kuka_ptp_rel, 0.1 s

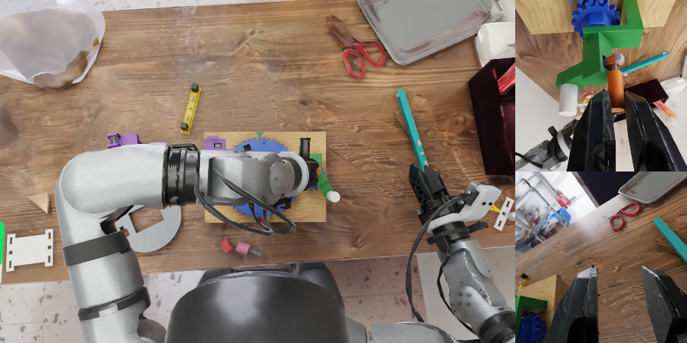R joints 28 -65 14 -13 95 -27 16, 245 -282 129, 96 15 -22, 1 -84 -54, 30. L joints -110 33 -86 -17 97 -50 0, 243 -90 169, 22 -53 -82, 95 -7 30, 11. Camera 106 9 737, 24 -1 -97, -5 -100 0

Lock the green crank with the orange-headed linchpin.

R: GRIP(31.1)
L: PTP_REL {A1 -1.11, A2 -0.17, A3 -1.31, A4 1.45, A5 4.64, A6 1.45, A7 7.18}
L: GRIP(0.0)
